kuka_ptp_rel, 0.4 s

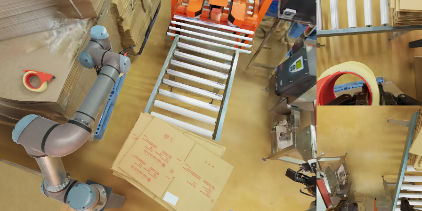R joints 44 -126 112 -95 -70 -41, 374 -468 1268, 47 0 -88, 1 100 0, 88. L joints 89 -67 67 -90 -90 -85, 659 520 1150, 0 0 -100, -100 10 0, 19. Camera 83 41 2126, 42 14 -90, 32 -95 0

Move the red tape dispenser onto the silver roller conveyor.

L: PTP_REL {A1 9.39, A2 6.10, A3 -6.97, A4 0.43, A5 0.09, A6 -6.46}
L: GRIP(0.0)
